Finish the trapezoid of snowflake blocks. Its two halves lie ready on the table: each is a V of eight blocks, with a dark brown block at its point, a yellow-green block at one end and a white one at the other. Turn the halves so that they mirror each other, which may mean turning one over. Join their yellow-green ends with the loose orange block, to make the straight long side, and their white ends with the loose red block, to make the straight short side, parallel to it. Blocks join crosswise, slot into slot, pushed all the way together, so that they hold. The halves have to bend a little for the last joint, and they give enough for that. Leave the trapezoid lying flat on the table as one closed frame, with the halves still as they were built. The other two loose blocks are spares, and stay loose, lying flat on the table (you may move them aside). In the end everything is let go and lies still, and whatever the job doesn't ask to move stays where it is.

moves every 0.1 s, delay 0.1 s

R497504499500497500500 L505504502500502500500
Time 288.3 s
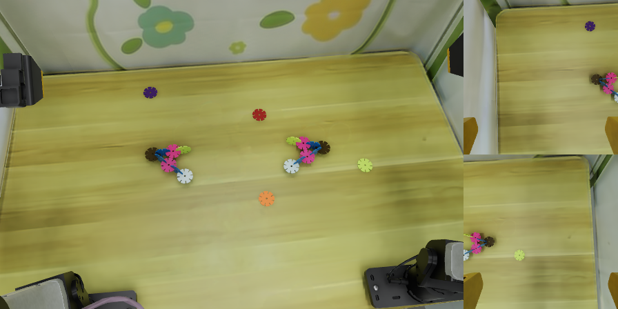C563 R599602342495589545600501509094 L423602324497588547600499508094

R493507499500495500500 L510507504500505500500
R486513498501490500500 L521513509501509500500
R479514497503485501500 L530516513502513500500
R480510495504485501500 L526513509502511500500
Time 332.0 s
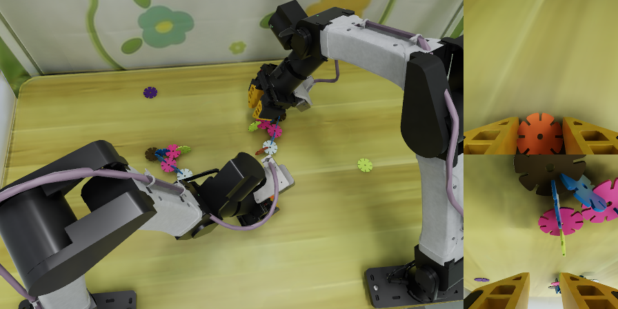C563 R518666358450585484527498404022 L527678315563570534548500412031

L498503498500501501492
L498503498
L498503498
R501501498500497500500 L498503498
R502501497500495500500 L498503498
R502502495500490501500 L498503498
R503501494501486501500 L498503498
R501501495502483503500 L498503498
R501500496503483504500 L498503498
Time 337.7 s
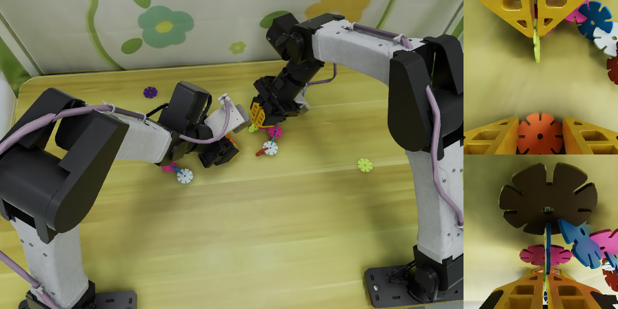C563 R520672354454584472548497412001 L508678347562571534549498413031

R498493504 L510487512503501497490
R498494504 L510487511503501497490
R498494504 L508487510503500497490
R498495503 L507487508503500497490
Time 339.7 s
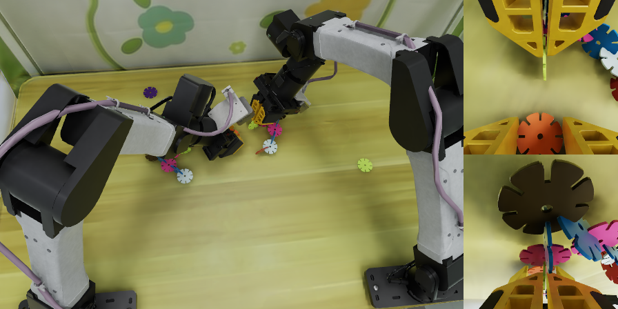C563 R519671355454585474548499412001 L510676351563569535550499413031

L501497500
hold
hold
hold
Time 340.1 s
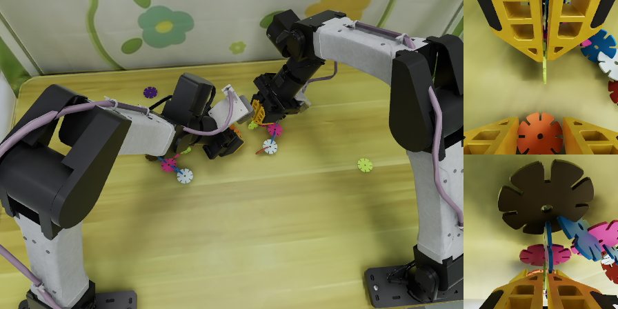C563 R519671355454585474548499412001 L510675351563569536550499413031

hold
L501499501498500498490
L502497503495500497490
L504496503493500495490
L505499501492500495490
L504503500490500495490
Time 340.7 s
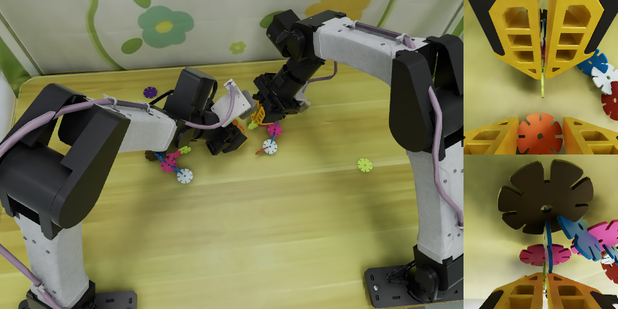C563 R519671355454585473548499412001 L513671352567566533548494413031

L503506500489499496490
L501509500491499497490
L499514499492499499490
L497519498493499501490
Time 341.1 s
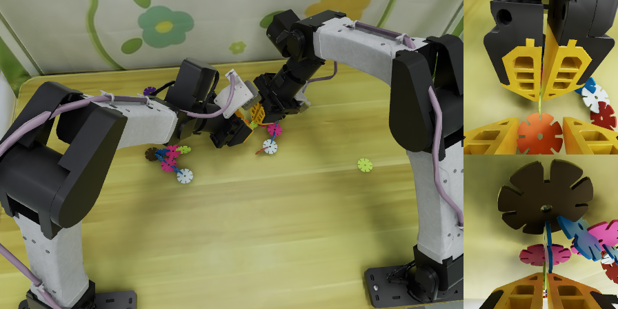C563 R519671355454585473548499412001 L515668353571564530548488413031

L497520498494499502490
L496522498494499503490
L496521498494499503490
L496521497494499503490
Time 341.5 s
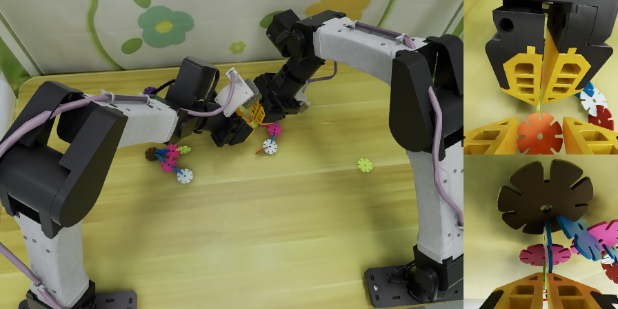C563 R519671355454585473548499412001 L515668353571564530548487413031

L495521497495499503490
L495521497495499503490
L495518497495499503490
L496511498497499502490
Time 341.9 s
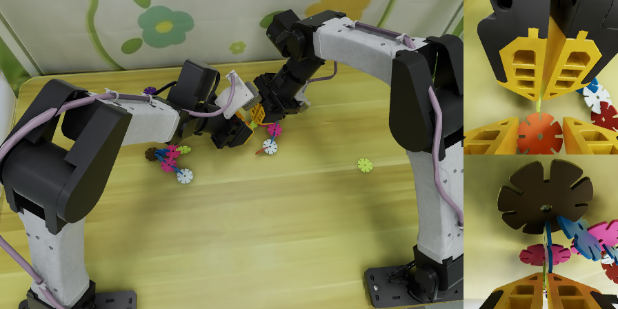C563 R519671355454585473548499412001 L515672352570566527548484414031

L498504501
L498501502
L499501501
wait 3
L500501501
L500501502
L500501502
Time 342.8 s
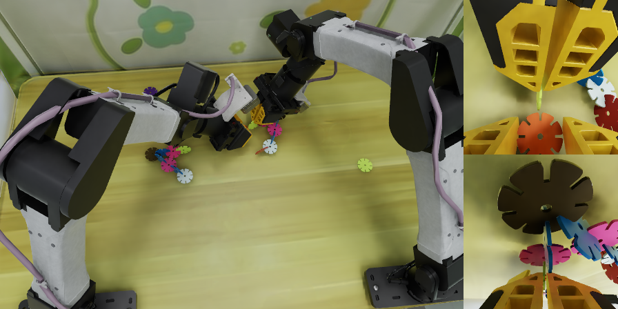C563 R519670355454585473548499412001 L514673352569567527549484414031

L500500502
L501499502
L502499503
L502499503
L502499502
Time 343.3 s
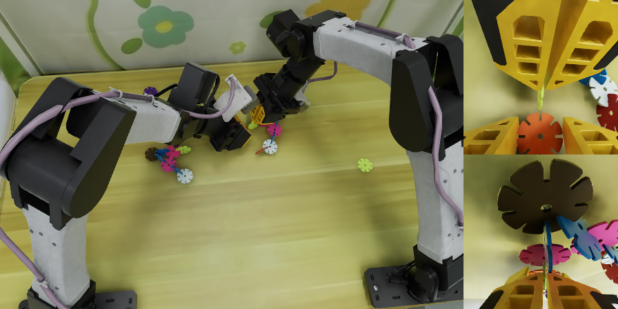C563 R519670355454585473548499412001 L514674352569567527549484414031

L502498501
L502499501
L502499501
hold
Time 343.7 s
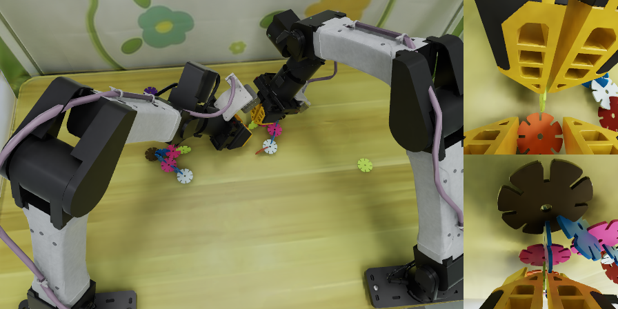C563 R519670355454585473548499412001 L515673353569567527549484415031

hold
hold
L501499500
L502499500
L502499500
L502498500501501499490
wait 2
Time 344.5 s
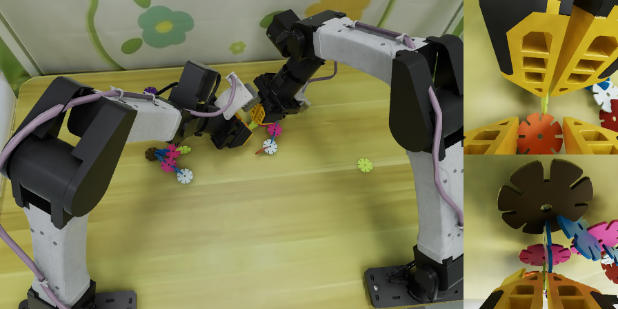C563 R519670355454585473548499412001 L515673354569567528549485414031

L501500498
L502500498
L502500499
L501500499
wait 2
L501500498
L502499498
L503500497
L503500497
L503500497500502500490
L504500496
L504500496
L504500496
L503500497
L503500497
L502500497
L502500498
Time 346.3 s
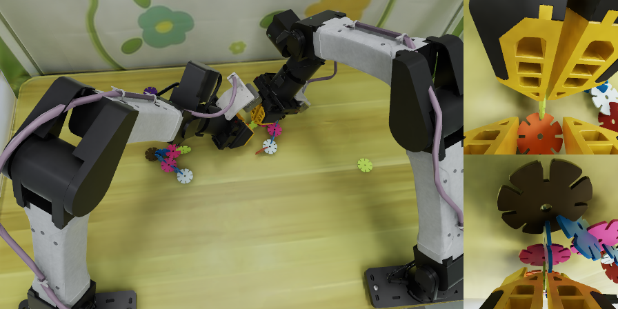C563 R519670355454584473548499412001 L516673353570566528549485414031

hold
hold
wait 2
L501500500
hold
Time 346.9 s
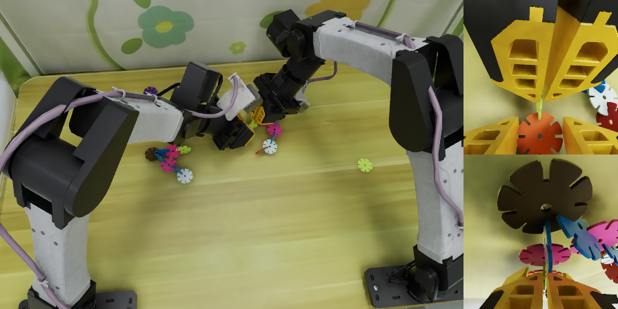C563 R519670355454584473548499412001 L516673353570566527548485414031

L502500501
L502500501
L503500502
L503500502
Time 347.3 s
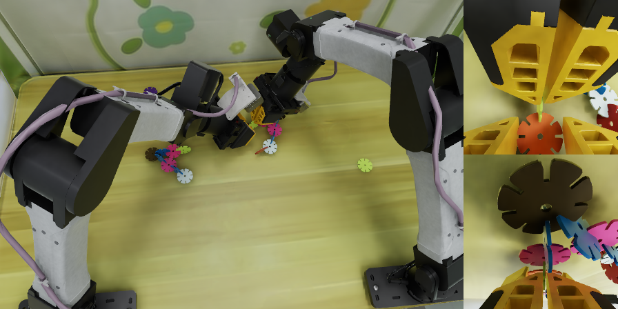C563 R519670355454585473548499412001 L517673353570566527548485414031

L504500502
L504499502
L505499502
L504499502
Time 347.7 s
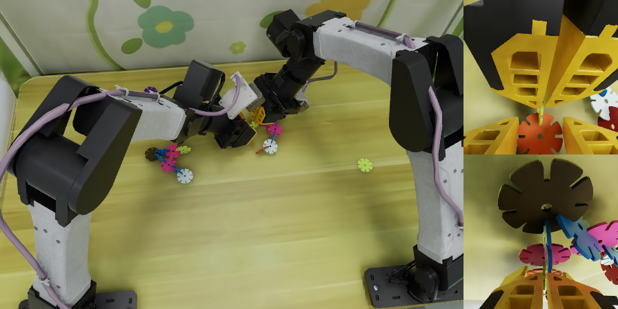C563 R520671355454585474548499412001 L517673354570566527548485413031

L503499501
L502499501
L502499501
L502499501
L502499501
L502499501
L502499501
L502499500
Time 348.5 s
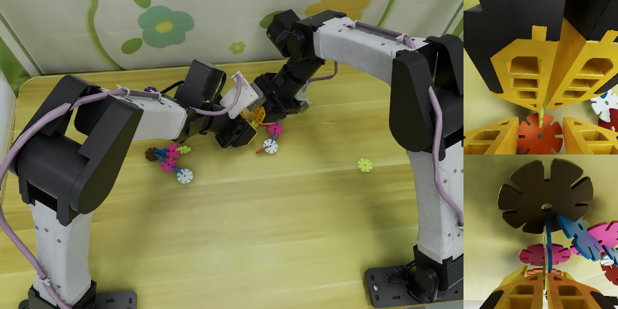C563 R520671355454585474548499412001 L518673354570567527548485413031

hold
hold
hold
hold
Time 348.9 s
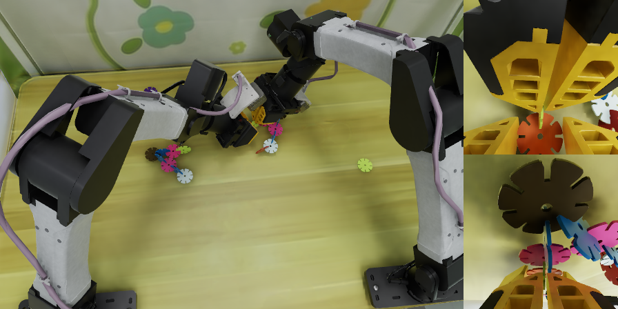C563 R520671355454585474548499412001 L518673354569567527548485414031

L500499500500500500514
L500500500500500500513
L499497500500500500514
R503502501 L495494502500499500505
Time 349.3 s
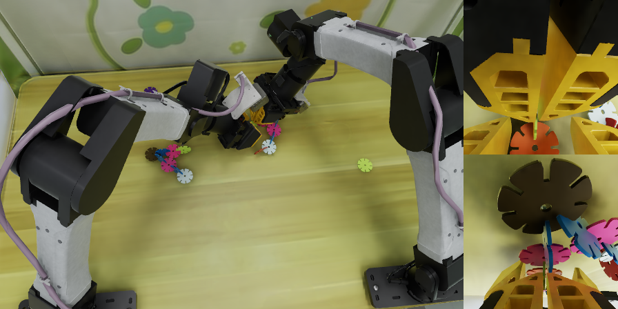C563 R519670355452583472548499412001 L519673353570566526547485413045

R503503502502500497500 L486487501500500500500
R503503502502500497500 L479480499501502501500
R504503502501500497500 L469474494504506501500
R503502501501500497500 L460470493507508501500
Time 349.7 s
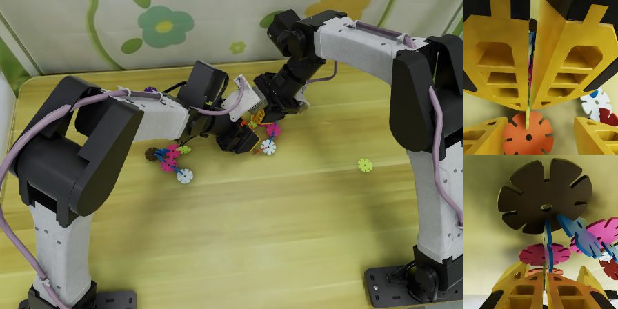C563 R519670355452584473548499412001 L516672351569569523546483413047

R502502502 L460475490508509501500
L457488483506511503500
L455497479505513504500
L452499477506514504500
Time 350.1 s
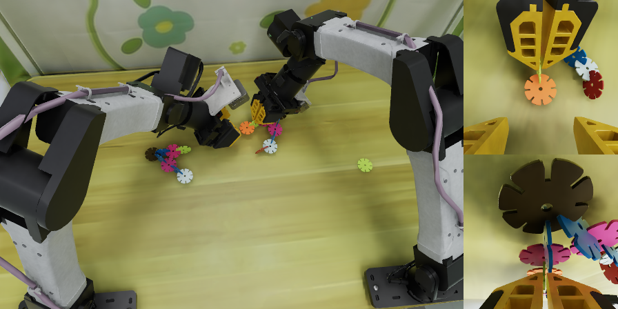C563 R520671355454585474548499412001 L504667349569570519539487409047

L462496482507512503500
L467495483508512502486
L470495483507511501486
L469497483505510501493
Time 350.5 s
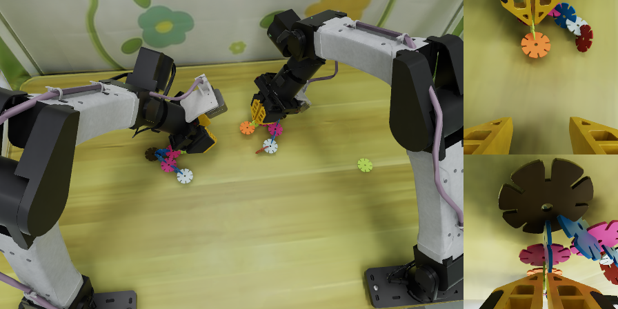C563 R520671355454585474548499412001 L494667345568572515529492405034

L472497484505509501500
L477496486505508501500
L481496487504506500500
L483496488503504500483
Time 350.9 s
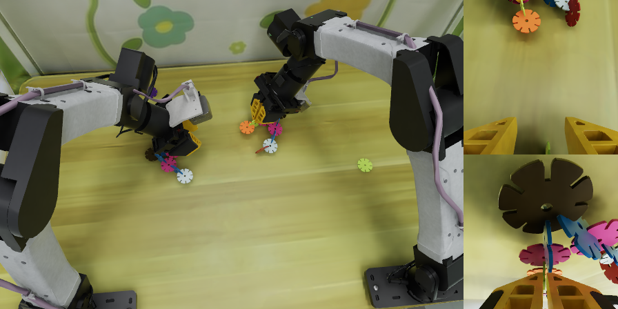C563 R520670355454585474548499412001 L488666343568573512522496403034

L484498488502504500483
L484498487502503500492
L484498488502503500500
L484497487
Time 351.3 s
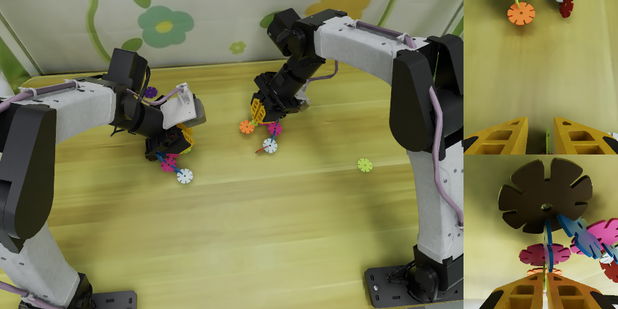C563 R520670355454585474548499412001 L486666341567573511519498402018

L486497489
L489497490
L491498490
L492498490
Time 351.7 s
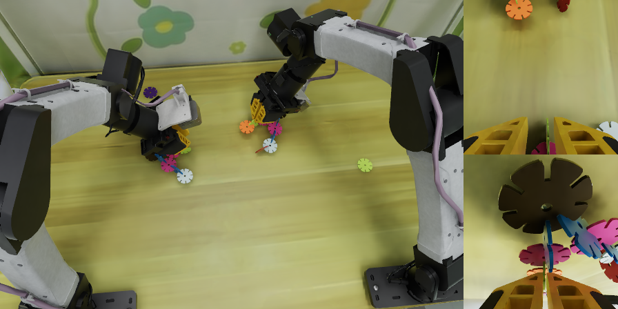C563 R520670355454585474548499412001 L484666341567573511517499401018

L492498490
L492498490
L494498493
L497499496
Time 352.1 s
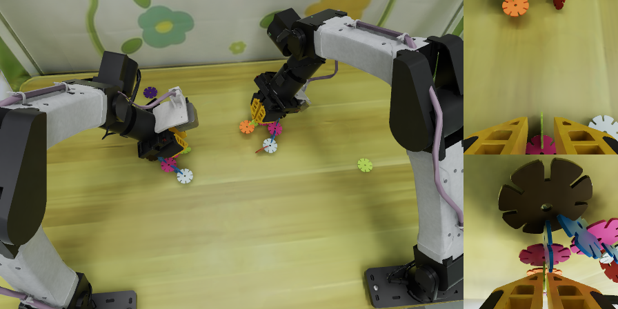C563 R520670355454585474548499412001 L483666339568573511518499402018

L499500498
hold
hold
hold
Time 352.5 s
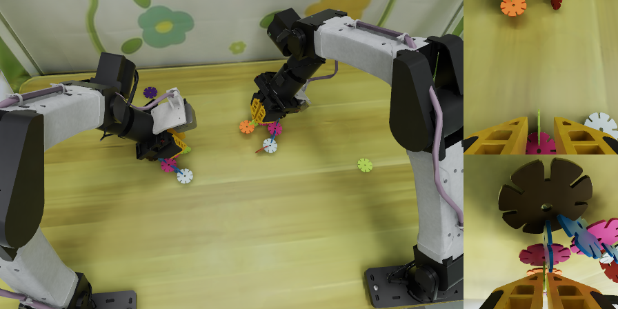C563 R520670355454585474548499412001 L482666339568572511518498402018

R500501498 L498503500
R500501498 L497506501
R501501497 L497510501
R502502496501500499500 L498512501501500500500
R502502495 L499514501
R503502494 L499516501
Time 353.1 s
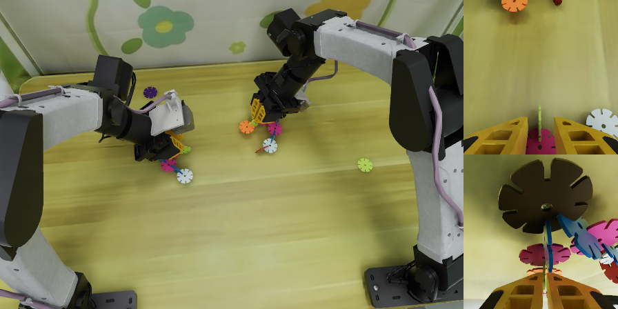C563 R519670355454585474548500412001 L481667339568572513518500402018

R504502494 L500514501
R505502493 L500516500
R505501493501500498500 L500518499
R506501492 L500518499
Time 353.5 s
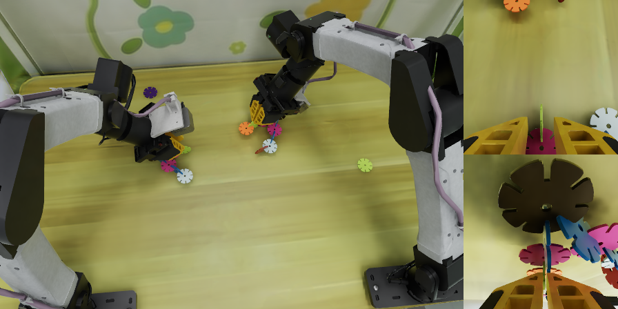C563 R520672354454585473548499412001 L481668339568572513518502402018

R505498494 L500515499
R505497494502501497500 L500512500
R505497494501501497500 L500511500
R505497495 L500511500
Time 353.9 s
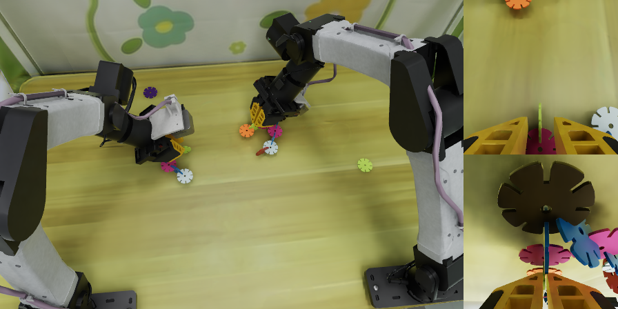C563 R520672354454585473548499413001 L481670339568572513518501402018

R505497495 L500511500
R505497495 L500509500
R504497496 L500504500
R503497498
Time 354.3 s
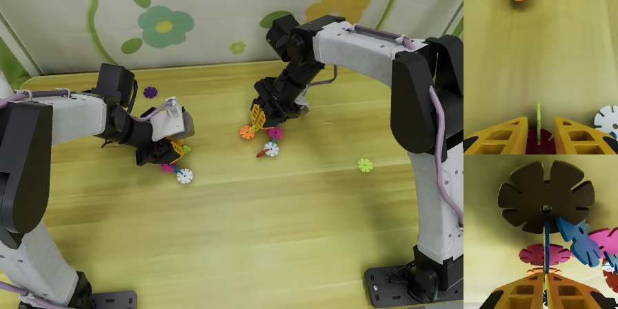C563 R520672352456586473549498413001 L481672339568572511518499402018

R502497501
R501497501
R500497502
R500497501
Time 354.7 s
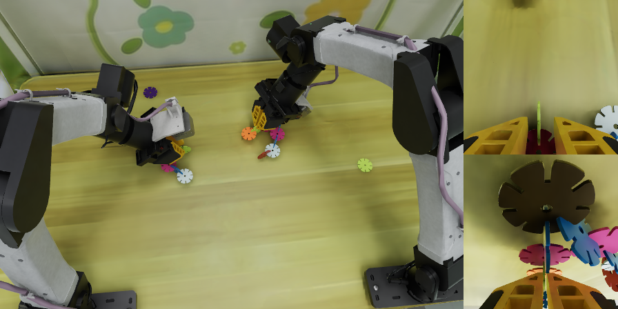C563 R521672352457586474548497412001 L481672339568572512518499402018

R499497501
R499498501
hold
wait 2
L500500501500500501482
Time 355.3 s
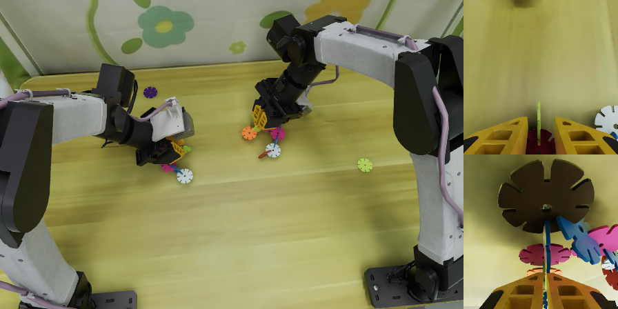C563 R521672352457587474548498412001 L481672339568572512518499402018

L500500501500500501482
hold
hold
hold
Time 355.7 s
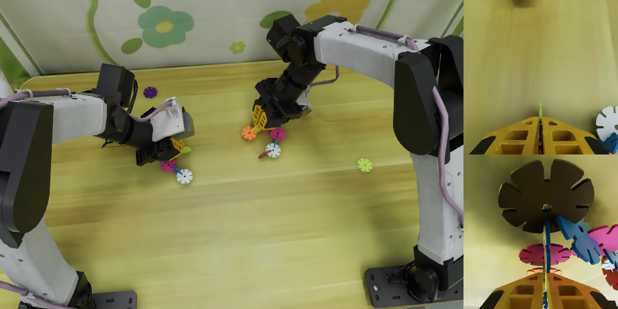C563 R521672352457586474548498412001 L481672339568572512518499402001

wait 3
L500495501
L500491501
L505484503501497500500
L512476505502494500500
L525474508503488500500
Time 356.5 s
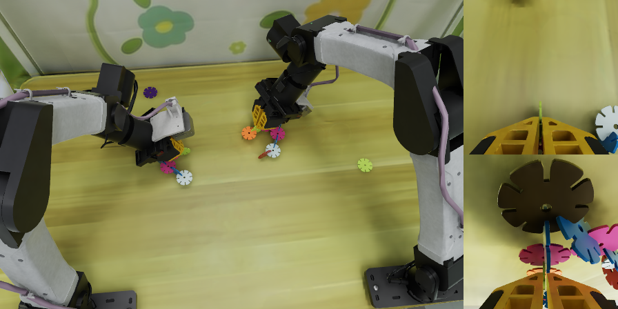C563 R521672352457586474548498412001 L482672338567574511519496402001

L536473510504483499500
L539485506500478498500
L533498499494476499500
L521503498493478500500
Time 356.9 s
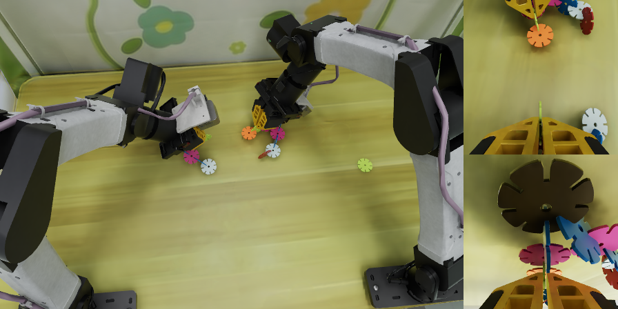C563 R521672352457586474548498412001 L496666342565571525532504405001

L514506500494481500500
L510507502496485500500
L509509500497488500500
L507514499497492500500
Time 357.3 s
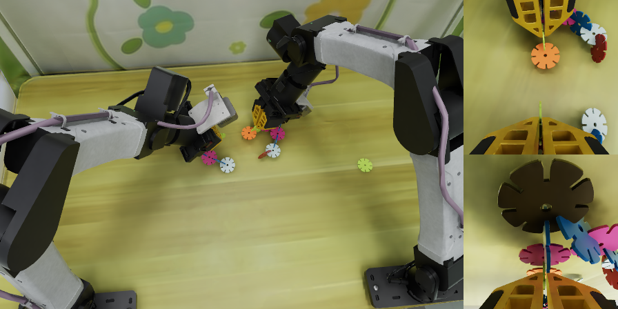C563 R521672352457586474548498412001 L501666344562571533545502411001

L504515498497494501500
L503514498497496501500
L505510499498497500500
L506506500
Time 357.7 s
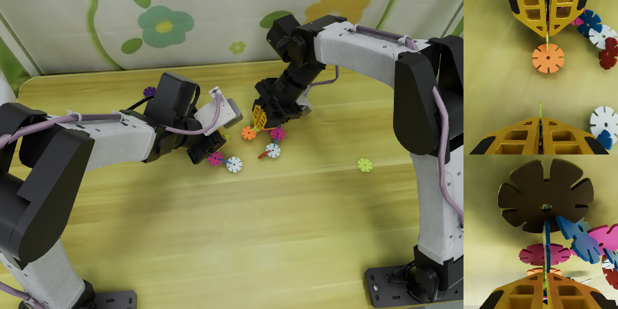C563 R521672352457586474548498412001 L503670345560572534549501413001

L506503500
L507500502
L507499503
L506497504
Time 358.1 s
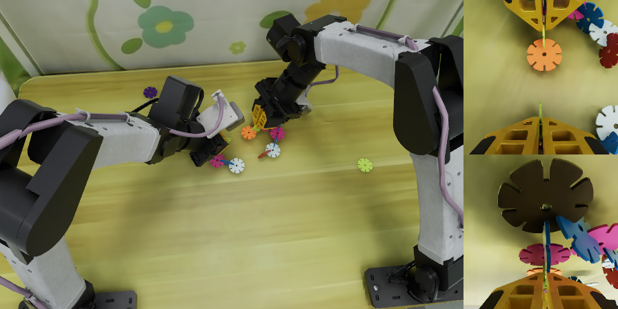C563 R521671353457586474548498412001 L503672344559573533549499413001

L505496504
L505496504
L505496504
L505496504
L503496503
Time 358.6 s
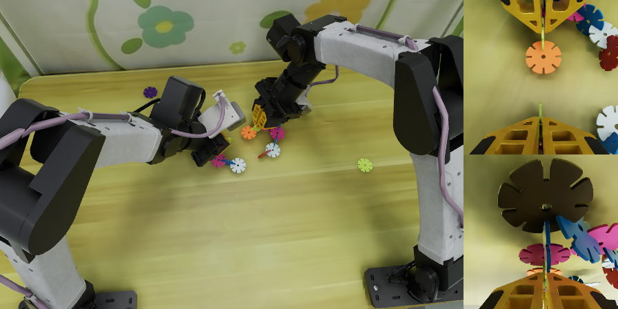C563 R521671353457586474548498412001 L504672344559573534550499413001

L502496503
L502497503
L501497502
L501498501
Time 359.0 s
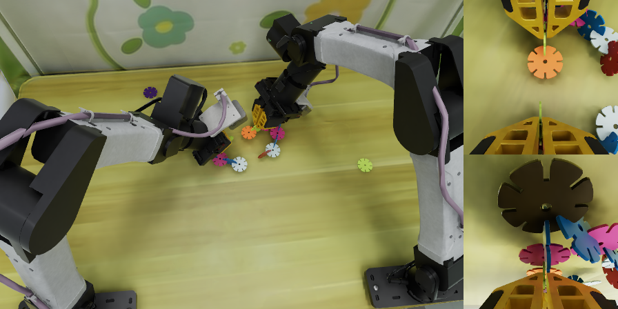C563 R521671353457586474548498412001 L505671345560572535550500413001

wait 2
L503500500
L506500501
L506501501
L506502501
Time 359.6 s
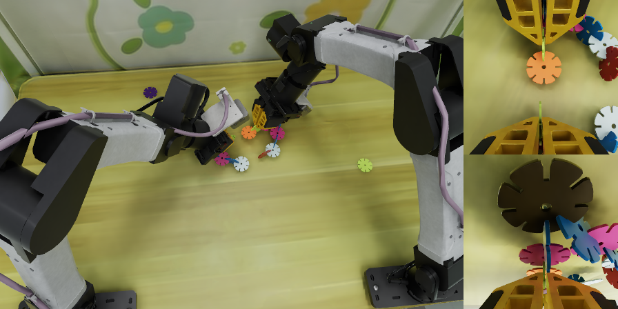C563 R521671353457586474548498412001 L506671345560572535550500413001

L506503501
L505502501
L503502501
L502502501
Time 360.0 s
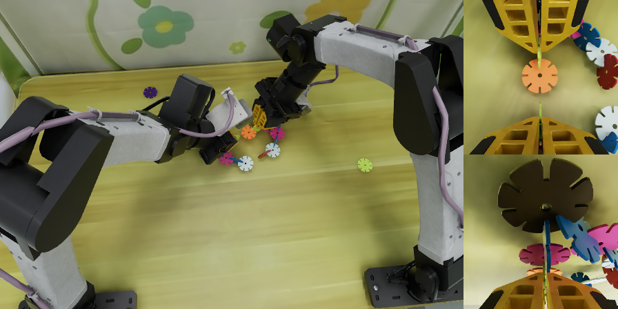C563 R521671353457586474548498412001 L508671346560572535550500413001

L502502502
L502501502
L501501501
hold
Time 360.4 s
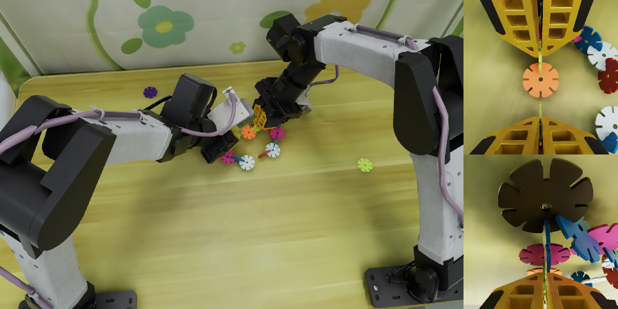C563 R521671353456586474548498412001 L509671346560572535550500413001

L500502499
L500502499
L500502499
L500502500
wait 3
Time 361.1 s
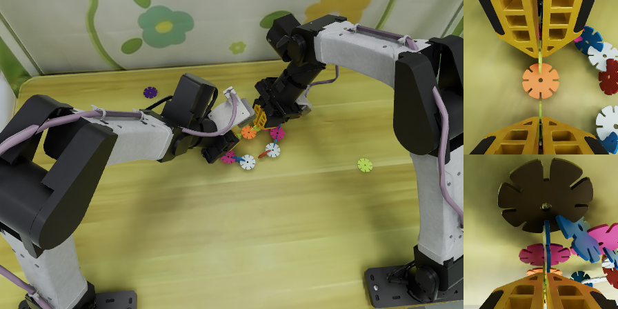C563 R521671353456586474548498412001 L509672346560572535550500413001

hold
hold
L501501500
L502501500
L502501501
L502500501
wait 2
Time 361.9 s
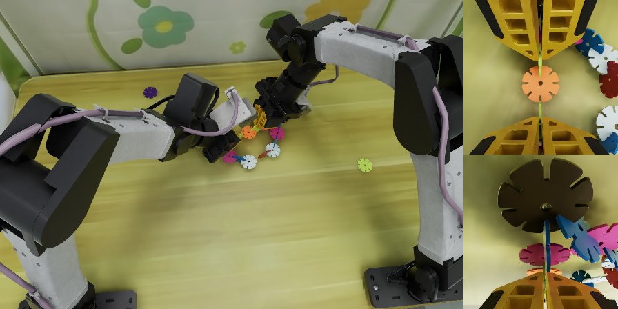C563 R521671353456586474548498412001 L510672347560572535550500413001

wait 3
L501500500
L502500501
L502500501
hold
L501500500
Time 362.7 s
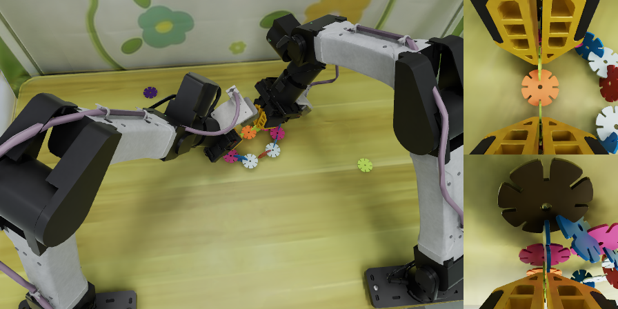C563 R521671353456586474548498412001 L510672347560572535550500413001

L501501501
L502500501
hold
L502500501
